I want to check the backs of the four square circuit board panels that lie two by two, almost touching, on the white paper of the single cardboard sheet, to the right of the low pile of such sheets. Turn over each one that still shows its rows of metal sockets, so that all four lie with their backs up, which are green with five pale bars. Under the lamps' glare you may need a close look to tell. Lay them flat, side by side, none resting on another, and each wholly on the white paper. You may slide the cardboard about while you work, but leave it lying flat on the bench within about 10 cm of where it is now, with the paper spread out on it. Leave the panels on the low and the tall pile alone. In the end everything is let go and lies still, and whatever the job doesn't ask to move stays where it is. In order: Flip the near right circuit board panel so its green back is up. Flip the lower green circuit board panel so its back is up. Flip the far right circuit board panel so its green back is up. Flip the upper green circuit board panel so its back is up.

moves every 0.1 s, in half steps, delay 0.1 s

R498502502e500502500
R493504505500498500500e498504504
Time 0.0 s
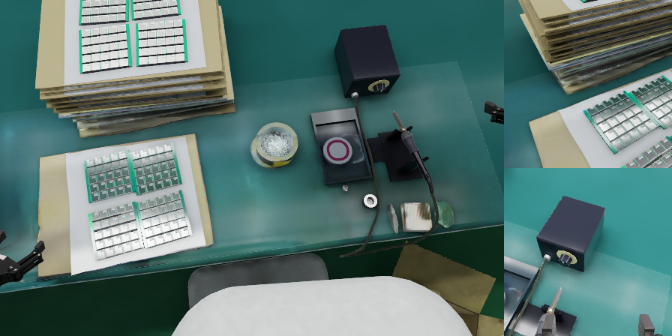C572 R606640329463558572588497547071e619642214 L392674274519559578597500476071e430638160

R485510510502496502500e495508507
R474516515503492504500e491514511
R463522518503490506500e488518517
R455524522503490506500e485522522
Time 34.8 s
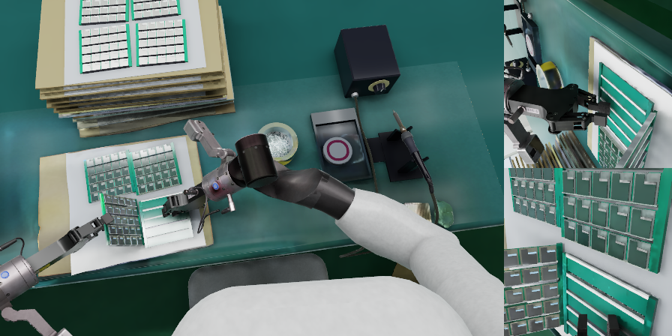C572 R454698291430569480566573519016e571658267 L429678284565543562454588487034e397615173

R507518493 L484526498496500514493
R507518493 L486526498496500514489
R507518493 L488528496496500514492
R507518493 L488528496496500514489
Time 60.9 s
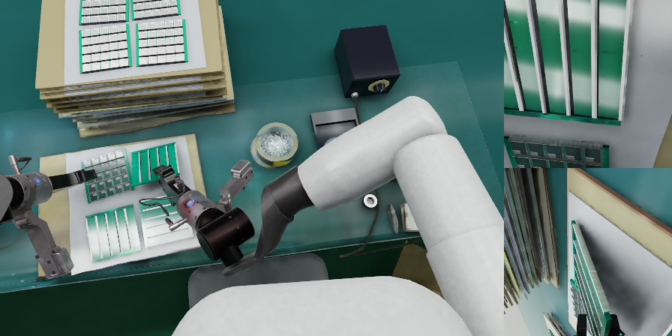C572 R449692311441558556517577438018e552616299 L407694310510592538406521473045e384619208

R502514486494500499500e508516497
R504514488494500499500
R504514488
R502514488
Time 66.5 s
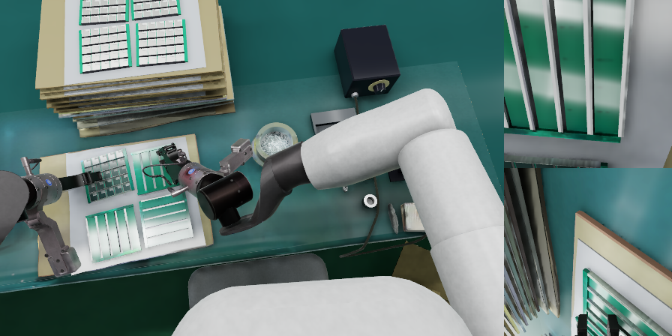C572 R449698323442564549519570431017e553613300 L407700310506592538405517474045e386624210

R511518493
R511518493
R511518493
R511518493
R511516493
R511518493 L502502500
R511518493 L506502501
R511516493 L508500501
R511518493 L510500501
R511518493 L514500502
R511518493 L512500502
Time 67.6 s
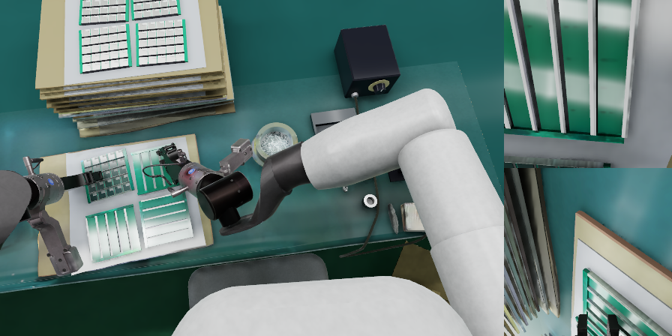C572 R449698323442564549519570431017e553613300 L408700311506592538405517474045e386625210

R511518493 L512500502
R511518493 L512500502
R511518493 L514500502
R511518493 L510500501
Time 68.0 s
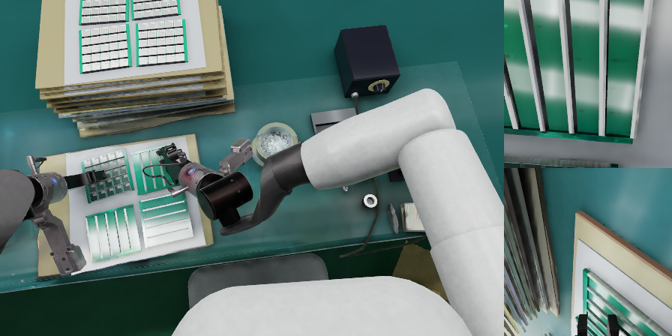C572 R449698323442564549519570431017e553613300 L410700311506592538405517474045e387626211

R511518493 L510500501
R511516493 L510500501
R511518493 L514500502
R511518493 L514500502
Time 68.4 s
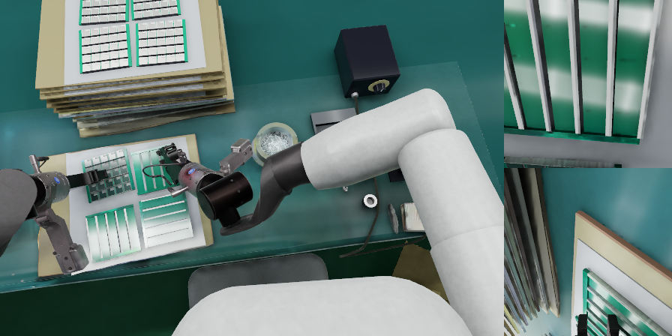C572 R449698323442564549519570431017e553613300 L411700311506592538405517474045e387626211

R511518493 L514500502
R511518493 L512500502
R511518493 L514500502
R511518493 L518500500
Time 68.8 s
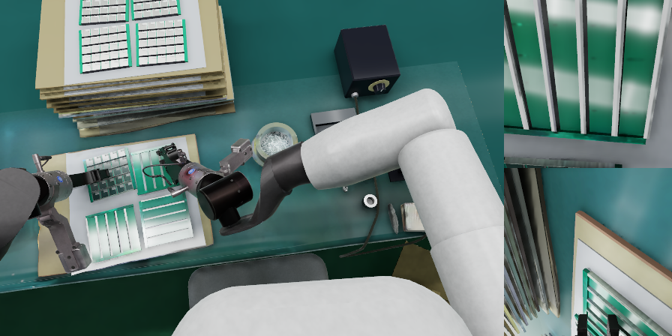C572 R449698323442564549519570431017e553613300 L411700312505592538405516473046e387627211

R511518493 L520500501
R511518493 L522500501e499498506
R511518493 L500500500500500500500
R511518493 L500500500
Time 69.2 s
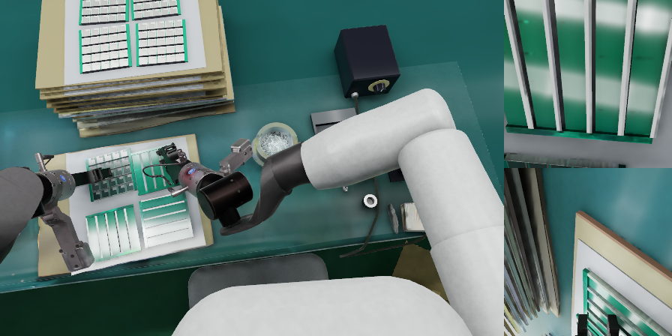C572 R449698323442564550519570431016e553613300 L412700312504592538405515473047e387628212

R511518493
R511518493
R511518493
R511518493 L504500501501502496500
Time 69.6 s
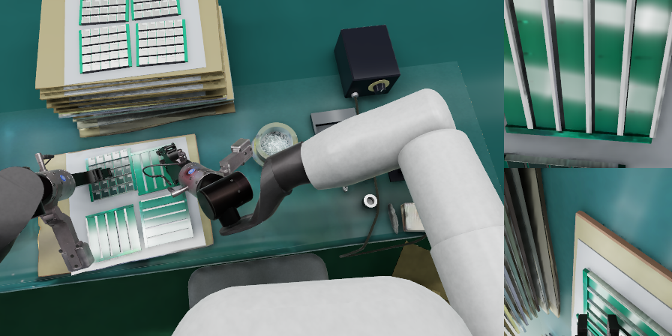C572 R449698323442564550519570431016e553613300 L412700312504592538405515473047e387627212

R511518493 L504502501499502494500
R511518493 L508502501
R511518493 L512500502
R511518493 L512498502
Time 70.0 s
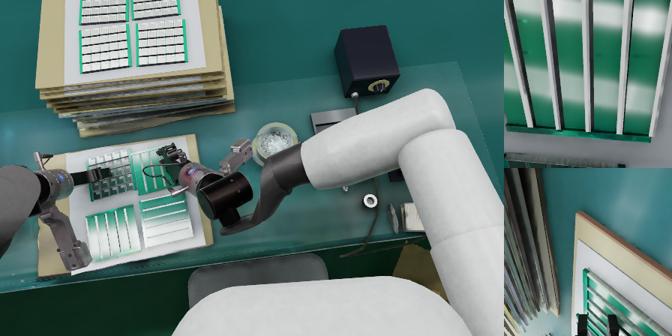C572 R449698323442564550519570431016e553613300 L412700313506593537405517473047e387627212

R511518493 L512496502
R511518493 L512488502504502488500
R511516493 L510478501506502481500
R511516493 L510472499507502477500
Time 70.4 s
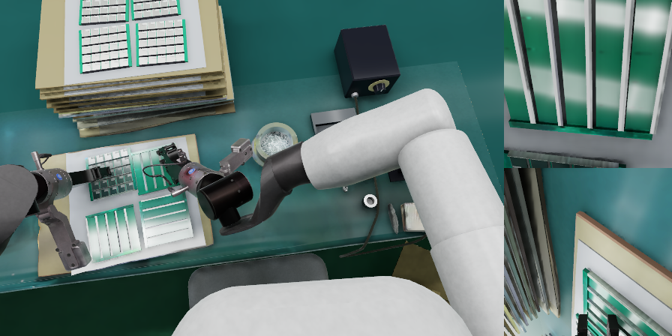C572 R449698323442564550519570431016e553613300 L412699313509592538406520474047e387626212

R509518491 L510472497505500476500
R509518491 L510472497505500476500
R509516491 L512472498507500475500
R509516491 L514472498507500475500
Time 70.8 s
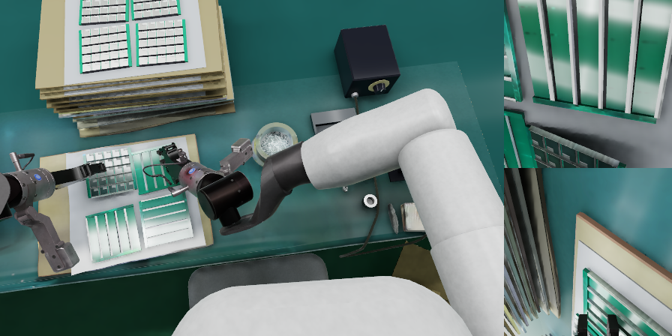C572 R449698324442564550519570431016e553613300 L412693313522588543410535475048e384619209

R509518491 L514472498508500473500
R509518491 L516472498508502471500
R509516491 L517474496508502471500
R509516491 L517474496508500471500
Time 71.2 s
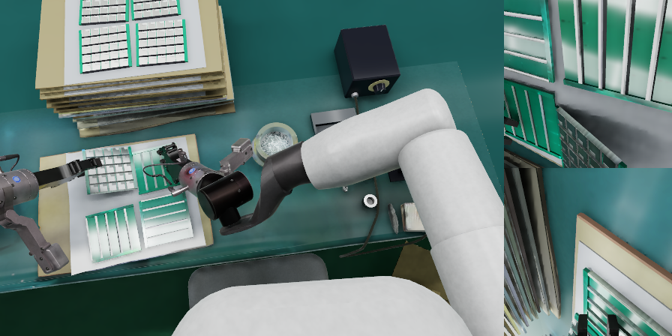C572 R449698324442564550519570431016e553613300 L413687314537579548418552478048e383613206

R509516491 L519476496508498471500
R509516491 L521478495508498471500e494472497
R509516491 L521478495508498471500e496476498
R509516491 L521482493508500471500
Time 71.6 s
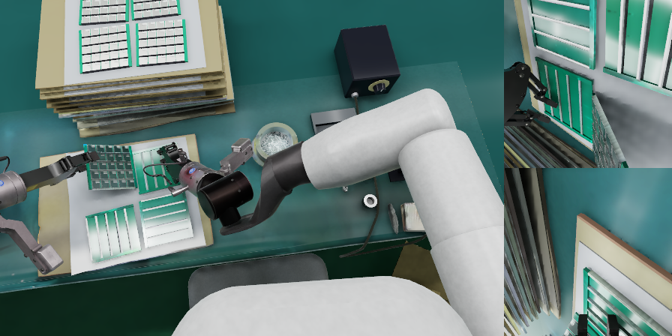C572 R449698324442564550519570431016e553613300 L416681315551566555430569481048e382609205

R509516491 L521486493508500471500
R509516491 L523488495506498472500
R509516491 L527490495506498472500
R509516491 L531494496505498474500
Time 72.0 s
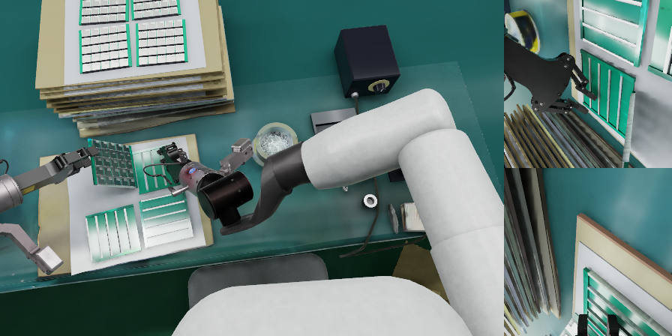C572 R449698324442564550519570431016e553613300 L419675316562550560446583486046e383611204

R509516491 L531502496505498478500
R509516491 L512506502503498490492
R509516491 L498518500500500500492
R509516491 L490522499499500506487
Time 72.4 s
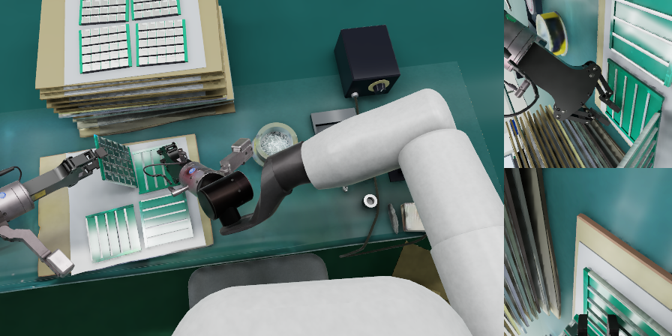C572 R449698324442564550519570431016e553613300 L423676315566542562456589487042e384616202

R509516491 L488522498499500508491
R509516491 L486522498499500510489
R509516491 L486524498496500512493
R509516491 L488524498496500514489
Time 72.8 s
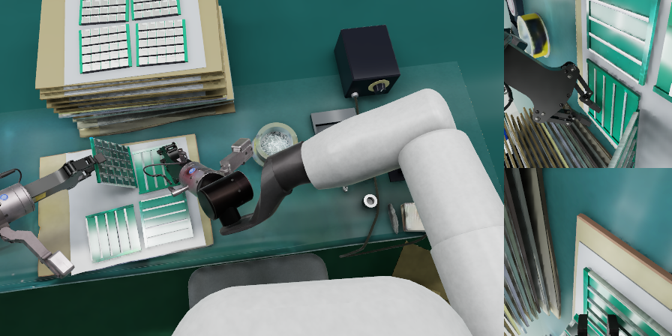C572 R449698324442564550519570431016e553613300 L421681315564547561451586486028e385618202

R509516491 L488522498496500514492
R509516491 L490522497496500512489
R509516491 L492522499498500512493
R509516491 L492522499499500508494
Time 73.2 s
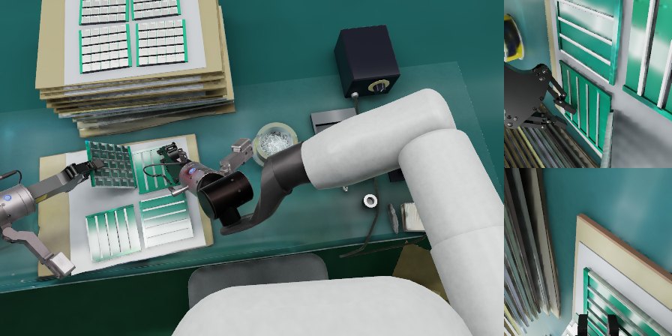C572 R449698324442564550519570431016e553613300 L418686314559554560443581484016e385618203

R509516491 L492518499
R509516491 L492514499
R509516491 L496506499500500500487
R509516491 L500500500500500500487
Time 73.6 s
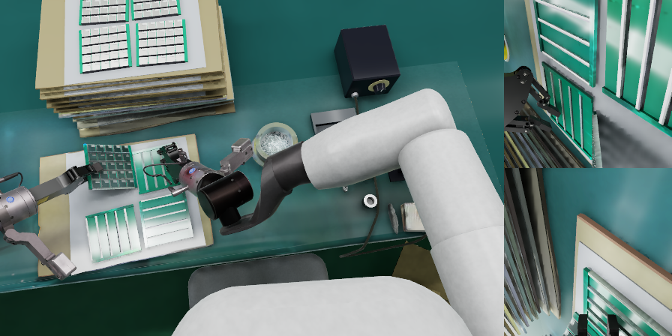C572 R449698324442564550519570431016e553613300 L417689314558555560441579483009e385619203

R509516491 L500498500500500500494
R509516491 L500498500500500500495
R509516491 L500500500500500502495
R509516491 L500500500500500502495
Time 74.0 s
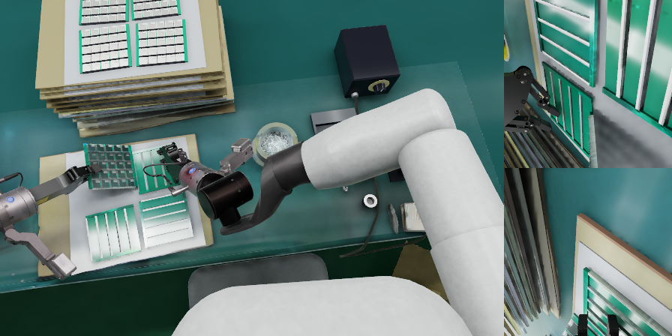C572 R449698324442564550519570431016e553613300 L417689314558555560441579483005e385619203

R509516491 L494484499
R509516491 L488470496
R509516491 L488458496
R509516491 L492452497
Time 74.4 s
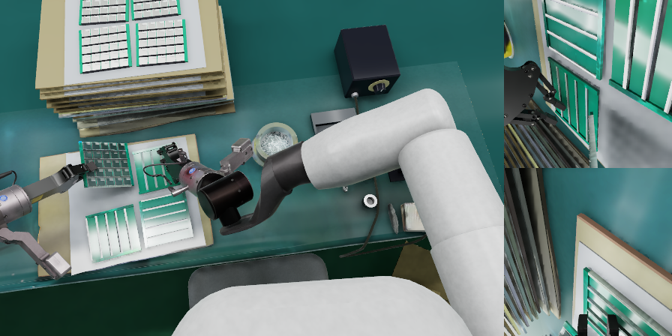C572 R449698324442564550519570431016e553613300 L416685314558555560441579483005e384615203

R509516491 L496470498
R509516491 L501494496
R509518491 L502504496
R509518491
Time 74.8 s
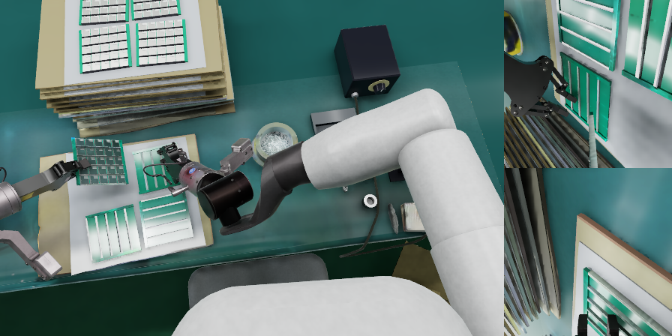C572 R449698324442564550519570431016e553613300 L415680313557556560441579483005e382608203

R509516489
R509516489
R509516491
R509518491
R507512493 L500500500475476473495
R505506495 L498500502456456452495
R505508495 L498504498464468465495
R502502496 L499504496464468465495
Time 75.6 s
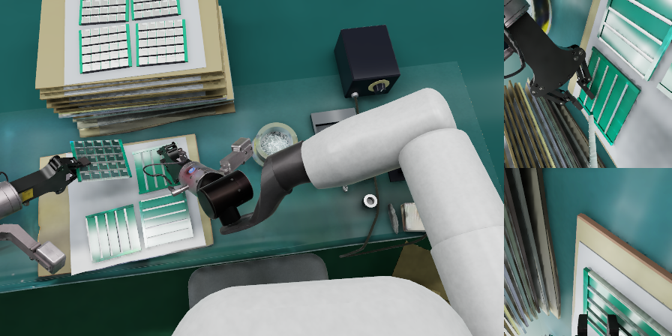C572 R449698324442565549519570431016e553612300 L415680314558555560464584459005e382608204

R502504496 L498502498471474472495
R502498500 L497506496462466465495
R500490500 L496504499448452449495
R500492498 L499506496462468465495
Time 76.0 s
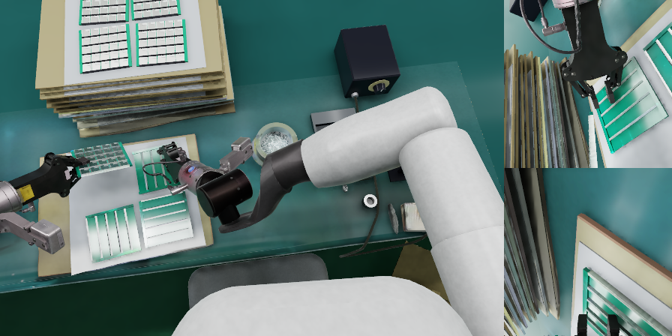C572 R449697324443566549520569430017e553612300 L415680314558555561501574432005e382605205

R500484500 L501504496462466463495
R502478500 L498502498446450447495
R501470504 L501506494439446440495
R503472504 L503506494437444438495
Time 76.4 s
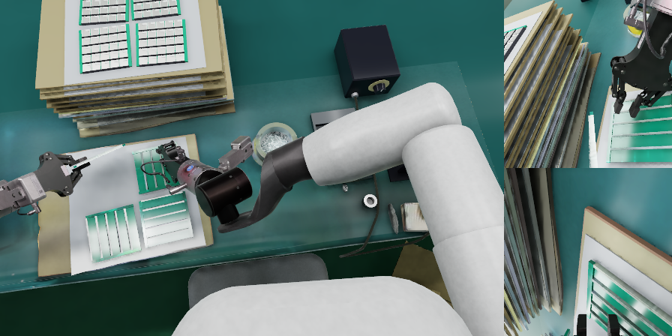C572 R449694323443566548520569430018e554610300 L414680314558555560547538420005e381603206

R505472505 L503504494437444438495
R510474503 L502502496439446440495
R511476505 L501502496441446440495
R515478506500500502507 L502500498441444438495
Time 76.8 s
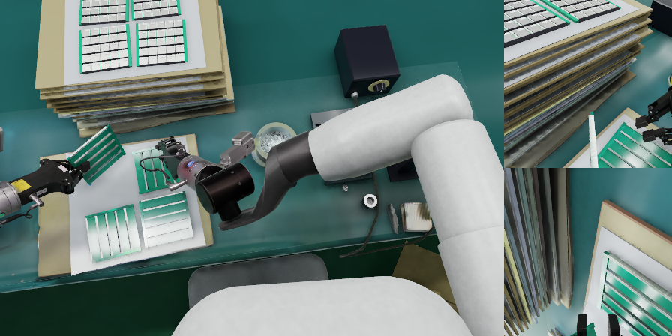C572 R451689323443566548520569430018e556607301 L414681314558556559580474446005e381603206

R517478508500500502507 L500504498439444440495
R517478506500502500508 L500502500439442438495
R515476506500502500505 L498498502441442438495
R515478506500500500506 L499504496463454457495
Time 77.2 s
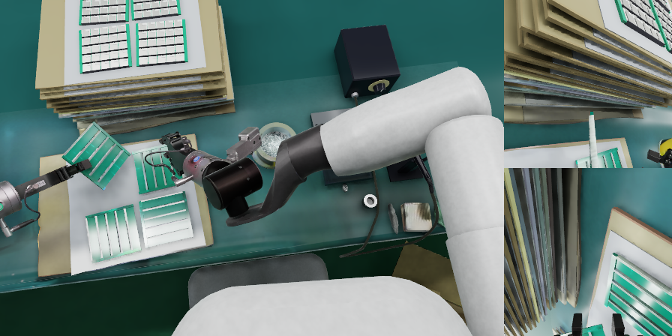C572 R454686324443566548520568430026e560604302 L415681313558555559567425504005e382605205

R519480508 L501510492485466478495
R519480508502500500506 L506520483486472484495
R519480508502500502505 L506520481488470480495e517548444
R519482506500500502507 L504512488491468479495
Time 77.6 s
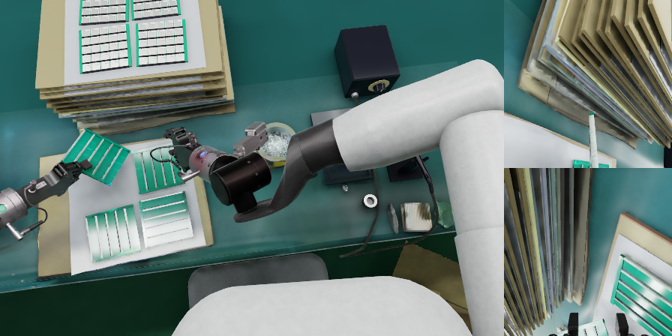C572 R457682325443566548520569430033e563601302 L415682312552554566547417530005e383606200

R519482506500500500505 L503508492491466479495
R519482508500500500507 L503510490490468481495e531552447
R519482508500500500505 L505512489490468481495e537560444
R521482509502502500507 L505506495492466481495
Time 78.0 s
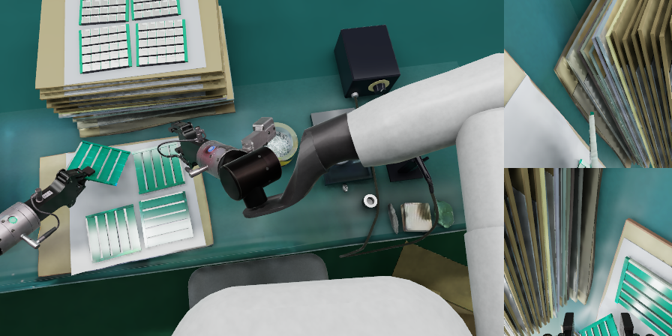C572 R461679326443566548520568430040e567598302 L416685310543552573526415546005e388616190

R519482506502500500505 L504504497492468481495
R514488504 L505512491492468481495e569588448
R505494505 L503510494493466479495e585598452
L502512498495468479495
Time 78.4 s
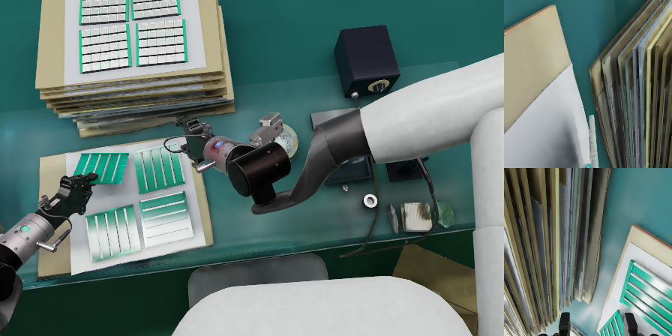C572 R464676327443566548520569430046e570596302 L417688308532553578503417556005e398629181

L502516500496470481495
L504516497495482489495e552546486
L504504499499494496514e533530494
L500496502502498498505
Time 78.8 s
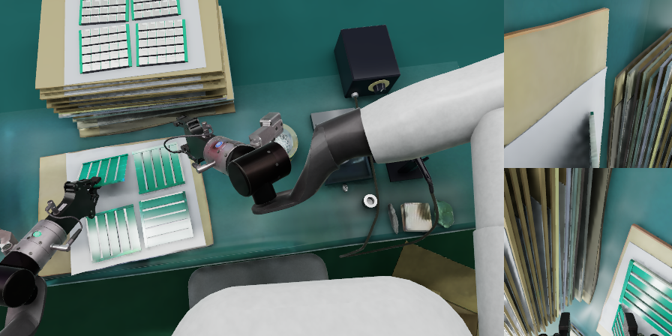C572 R464676327442566548520569430046e571596302 L417691308525553581486419558006e409639177

hold
hold
hold
hold
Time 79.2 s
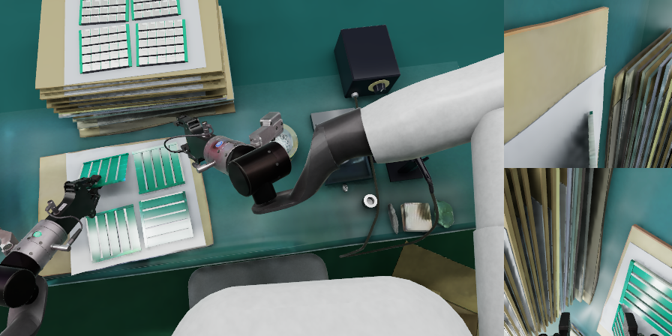C572 R464676327442566549520569430046e571596302 L417690308525553581485419557010e410641176

hold
L501506492498500500508
L502510484494500499508
L503516480492502499506e533524492
L505518480490500499500e543534495
L502516486492498497500
